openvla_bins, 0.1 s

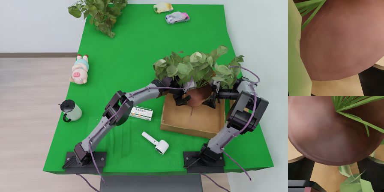R 357 3 1018, -78 -6 62, 40 -81 42, 87. L 244 5 1046, 84 22 50, 7 86 -50, 87. Camera 974, 1 -49 -87

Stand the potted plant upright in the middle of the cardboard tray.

128 128 128 128 128 128 255 128 128 128 128 128 128 255
